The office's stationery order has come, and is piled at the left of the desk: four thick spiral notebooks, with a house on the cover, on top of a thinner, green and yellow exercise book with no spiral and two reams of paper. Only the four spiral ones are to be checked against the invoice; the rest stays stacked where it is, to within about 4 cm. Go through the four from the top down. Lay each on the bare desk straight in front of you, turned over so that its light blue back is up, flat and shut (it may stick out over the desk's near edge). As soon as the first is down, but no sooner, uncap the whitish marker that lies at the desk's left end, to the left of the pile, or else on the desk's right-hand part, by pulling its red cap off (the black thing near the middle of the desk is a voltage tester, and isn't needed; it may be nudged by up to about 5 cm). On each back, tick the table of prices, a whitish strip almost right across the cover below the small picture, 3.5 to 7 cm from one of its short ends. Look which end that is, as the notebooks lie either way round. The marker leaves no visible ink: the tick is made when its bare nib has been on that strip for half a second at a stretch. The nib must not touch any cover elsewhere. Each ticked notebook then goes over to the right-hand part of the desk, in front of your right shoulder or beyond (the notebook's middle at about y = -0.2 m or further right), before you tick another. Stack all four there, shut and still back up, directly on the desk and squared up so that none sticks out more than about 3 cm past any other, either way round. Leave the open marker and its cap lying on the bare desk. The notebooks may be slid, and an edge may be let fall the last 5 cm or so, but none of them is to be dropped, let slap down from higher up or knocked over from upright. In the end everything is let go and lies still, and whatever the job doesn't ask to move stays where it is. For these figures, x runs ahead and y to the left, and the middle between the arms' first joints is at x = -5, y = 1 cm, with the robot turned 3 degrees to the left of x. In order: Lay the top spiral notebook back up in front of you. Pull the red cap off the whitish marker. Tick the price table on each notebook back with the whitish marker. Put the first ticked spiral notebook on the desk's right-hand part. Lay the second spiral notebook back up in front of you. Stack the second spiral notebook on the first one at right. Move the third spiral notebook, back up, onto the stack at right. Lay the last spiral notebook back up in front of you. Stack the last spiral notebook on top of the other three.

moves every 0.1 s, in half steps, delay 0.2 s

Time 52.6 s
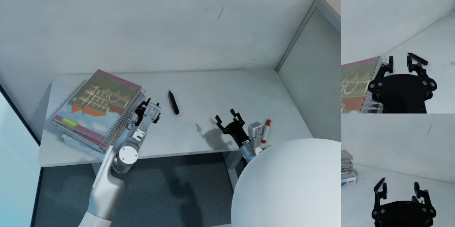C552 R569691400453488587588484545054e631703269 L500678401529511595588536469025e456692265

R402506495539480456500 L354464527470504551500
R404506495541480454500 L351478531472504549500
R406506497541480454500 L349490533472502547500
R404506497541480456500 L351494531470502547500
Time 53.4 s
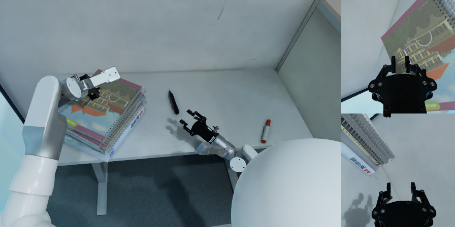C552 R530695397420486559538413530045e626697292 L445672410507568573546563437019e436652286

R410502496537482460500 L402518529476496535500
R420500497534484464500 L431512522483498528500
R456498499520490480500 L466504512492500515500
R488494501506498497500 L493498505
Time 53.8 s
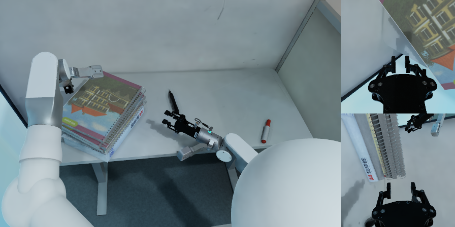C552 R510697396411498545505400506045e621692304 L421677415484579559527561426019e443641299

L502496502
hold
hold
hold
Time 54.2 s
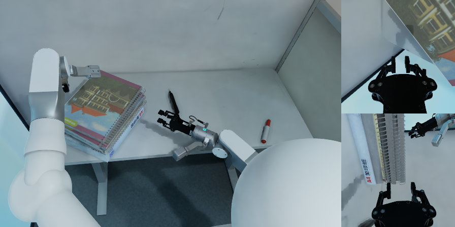C552 R507696396409500542500400500045e618690308 L418677416481580557525560424019e446639302

L493526493496506500500
L482554484492510497500
L480572480490508497500
L486572482492506497500
L501554490
L513536493
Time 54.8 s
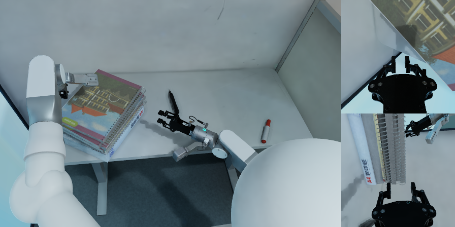C552 R507696396409500542500400500045e618690308 L416687414485582555520557420019e446641301

L520516498
L521506496
L529504497
L536504498
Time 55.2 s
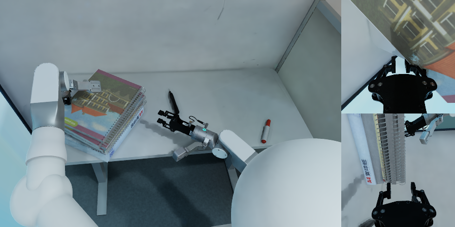C552 R507696396409500542500400500045e618690308 L418692413486583554520556420019e446644300

L552504502
L564504501
L568504502e493498493
L564502501e494494495
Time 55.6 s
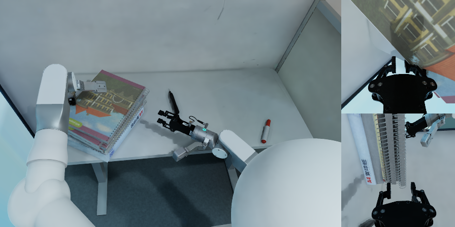C552 R507696396409500542500400500045e618690308 L424692413484583554521556420018e444646299

L500500500500500500500
L500500500500500500500
L494500497500492498500
L508502499
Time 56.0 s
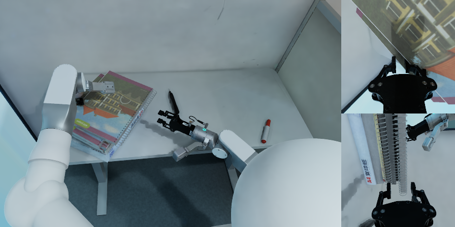C552 R507696396409500542500400500045e618690308 L429692414485583554521556420018e444645299

L500504498
hold
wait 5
L520504498500504500500
L540506499498506500500
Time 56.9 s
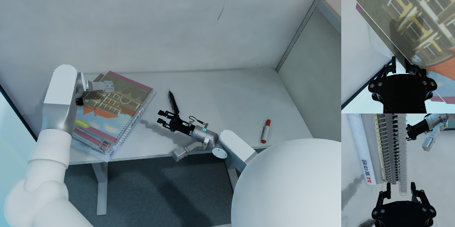C552 R507696396409500542500400500045e618690308 L429692413484583554523556420018e444645298

L552504500
L566504502
L541474493500502496500
L508442483503496490500
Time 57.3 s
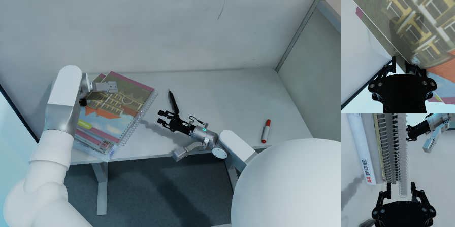C552 R507696396409500542500400500045e618690308 L434692413484583554523556420017e443645298

L472410467510488485500
L449396450514484483500e445464437
L441412421523488476525e424482389
L437430398531492473525
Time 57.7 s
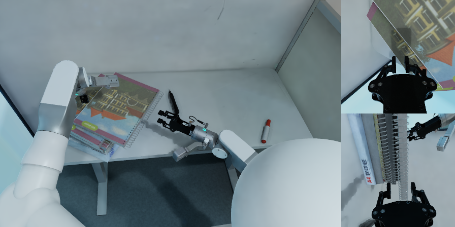C552 R507696396409500542500400500045e618690308 L435680407489582556531556423017e438643291

L430456377534494470516
L436470372536496470500
L435478368533496472500
L437482368531498471500
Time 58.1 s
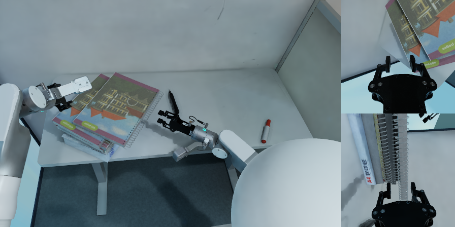C552 R507696396409500542500400500045e618690308 L426666388505567574548563439041e425640262

L441488386525496477500
L449496405518494482500
L474500449509498491500
L486506480
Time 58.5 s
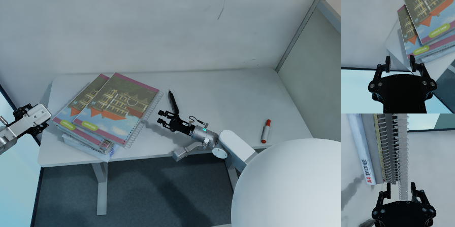C552 R507696396409500542500400500045e618690308 L416660364517545588562565455041e425628231

hold
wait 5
R479496490
R458494479
R437492485
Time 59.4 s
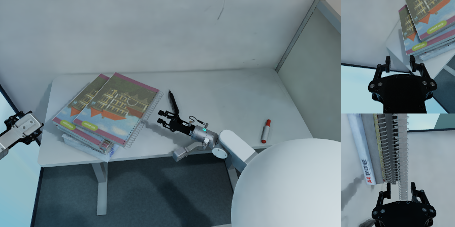C552 R507696396410500543500400500045e618690308 L414660360517543589564564457041e427624226

R430494500
R436494517
R445496522
R461498520500500500489
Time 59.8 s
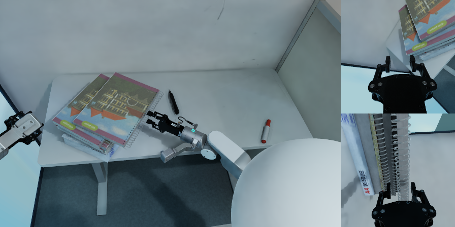C552 R495696394409500542500400500045e610689309 L414660360517543589564564457041e427624226

R472496513500500500489
R485496506500500500460e492484515
R494496501500500500465e501488512
R500502502500498498479
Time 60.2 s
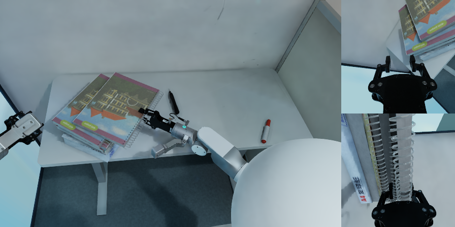C552 R487695398410499543501400500029e602686312 L414660360517543589564564457041e427624226

R500504502500500498482
R500504502500500498482
R500504500498500498482
hold
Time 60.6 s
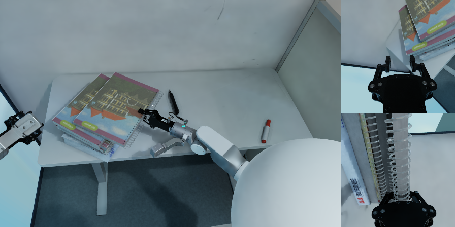C552 R487694398409499542501400500019e603685314 L414660360517543589564564457041e427624226

hold
hold
hold
R510466497503504512490
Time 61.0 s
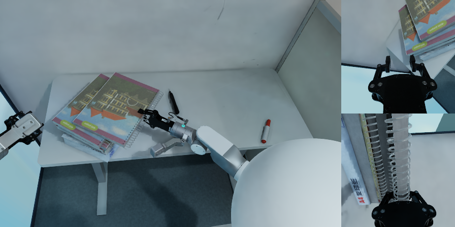C552 R487695398409499542501400500019e603685313 L414660360517543589564564457041e427624226

R521430494503506527490
R536378488507510547490
R544332485509512559490
R556320470513508566490e525520477
R569332462513506564490e523518478
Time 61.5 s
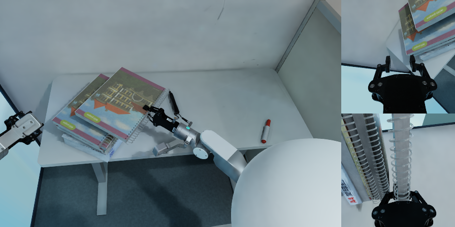C552 R492682396414482548519402498019e606689309 L414660360517543589564564457041e427624226

R576348450513502562490
R581352441513500564490
R595362430510492568490
R600374421510484568490
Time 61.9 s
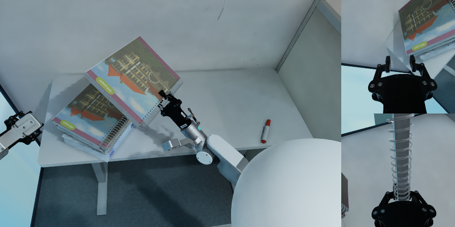C552 R506652388432444548559420490019e610693304 L414660360517543589564564457041e427624226

R601392409506468569490e519512478
R604406405502456571490e520510482
R580438417497442562490
R559462426492428553490
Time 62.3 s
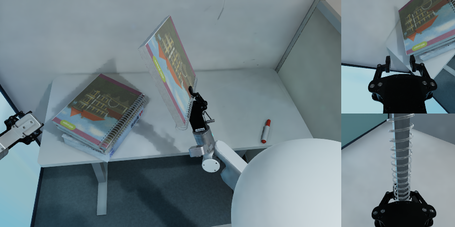C552 R526630372460416537591458501019e613697297 L414660360517543589564564457041e427624226

R540484450485424543490
R529494461483420538490
R515502472480420534490
R507506477478420532490
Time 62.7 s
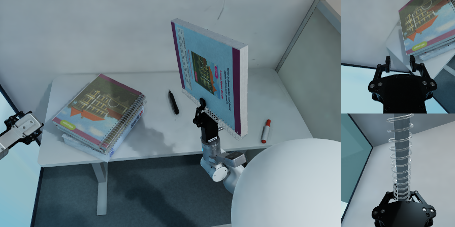C552 R537626360477408531585496553018e618697297 L414660360517543589564564457041e427624226

R497526490471422527490
R488540501463424524490
R491588525442432530490
R495632546424436533490
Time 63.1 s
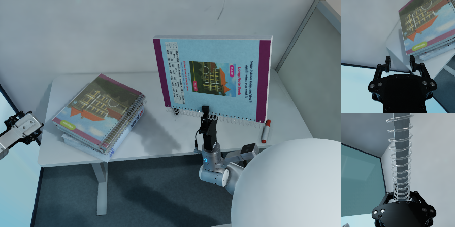C552 R537631359476411538546525585019e625692303 L414660360517543589564564457041e427624226

R498670552414448530490e507544420
R502694553410460528490e500558391
R515698544419480523490e493554386
R523658525442500511490
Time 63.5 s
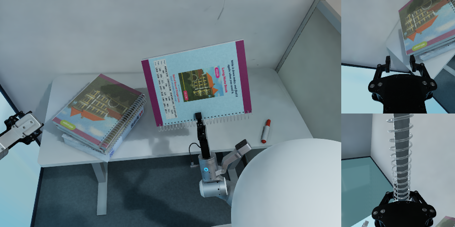C552 R535655368471430565513565575019e627695296 L414660360517543589564564457041e427624226

R524620515457506509481
R524622515457506509481
R523612507459508507481e481518437
R524598501463510508490e479516437
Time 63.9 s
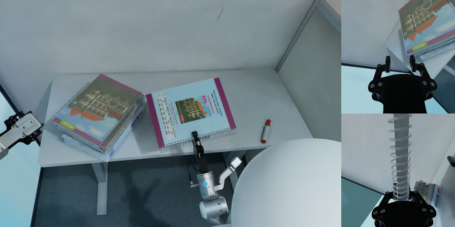C552 R540692374474466590505593537020e626702279 L414660360517543589564564457041e427624226

R529590495467510508490
R531590495467510506490
R518560498479508506490
R508532501493504505490e481506476
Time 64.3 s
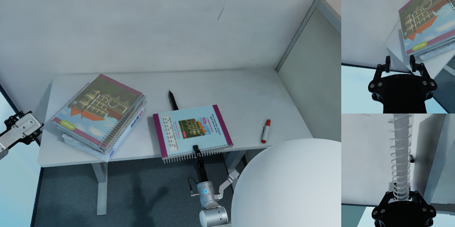C552 R545718374481494598502600506020e623705269 L414660360517543589564564457041e427624226

R502518504e480504482
R504526502
R504516502500502500526
R504506504498502500526
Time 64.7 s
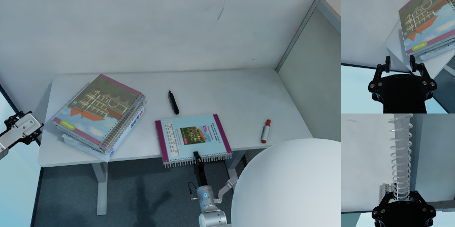C552 R547727373483500599500600500019e620705265 L414660360517543589564564457041e427624226

R502502504498502500521
R502498502500502502505
R502496502
R502496502
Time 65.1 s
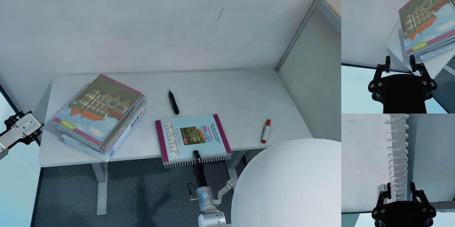C552 R547729373483500599501600500043e620706264 L414660360517543589564564457041e427624226

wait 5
R511500471500486500500
R525498440500474500500
R546498415497468494500
R552486401495464491500
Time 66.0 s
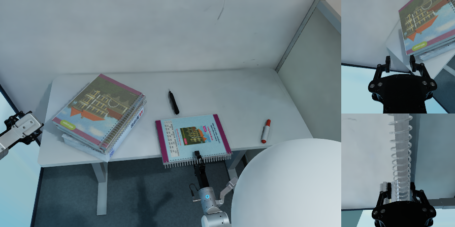C552 R548728370477500597499600500043e626704263 L414660360517543589564564457041e427624226

R564458449487486470500
R547458491487504470500
R551420512488514466500e547468528
R581422530478516447500e554456555
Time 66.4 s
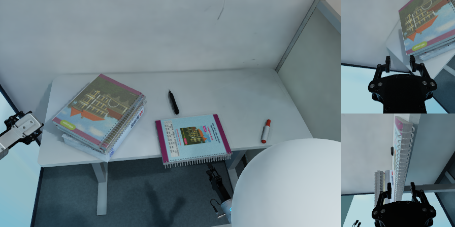C552 R560724358464511593514599493043e650694259 L414660360517543589564564457041e427624226

R605398550475518437500e557446583
R624408577474514431491e553438595
R636418596472510428491e547432600
R642430613476504431494e540430593
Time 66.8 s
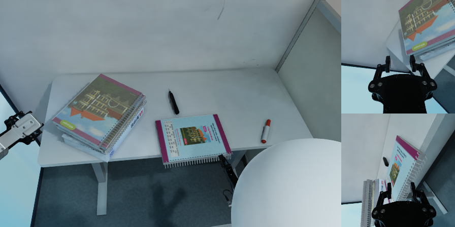C552 R572714363478535591542588477042e658686268 L414660360517543589564564457041e427624226

R625444619482500444500e523440577
R612468612481498452500
R606478607479496455500
R608478609479498455500
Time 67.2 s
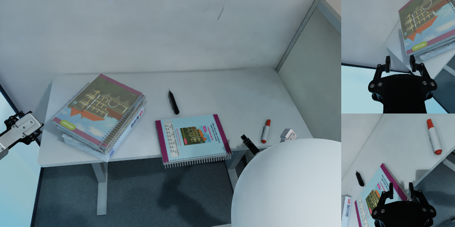C552 R597706383500558581575554462035e664675285 L414660360517543589564564457041e427624226

R608482607479498455500
R592506589480498461500
R586526572482500466500
R567546546485498474500
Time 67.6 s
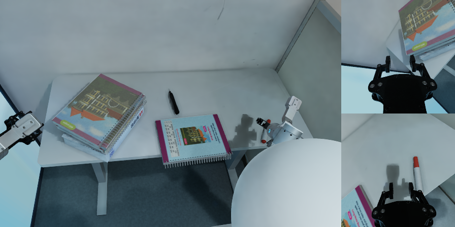C552 R619704403518568571589519459035e661669298 L414660360517543589564564457041e427624226

R551554528492498483500
R529536511495500491500
R508512503
hold
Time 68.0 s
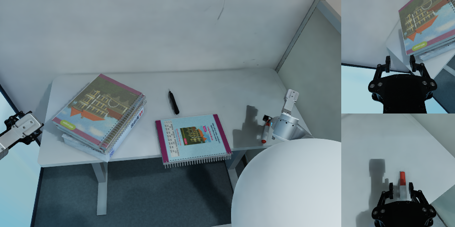C552 R632713412529571565591501459035e658668303 L414660360517543589564564457041e427624226

hold
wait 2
R511524513
R517548524
R517554524
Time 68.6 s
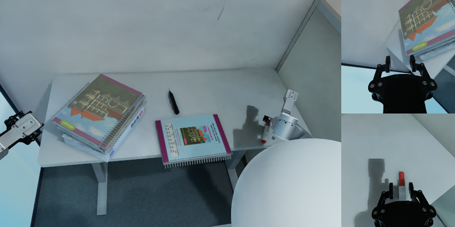C552 R632714413529571564591500459035e657668304 L414660360517543589564564457041e427624226

R516548522
R514542522
R511538523
R506520515500500500465
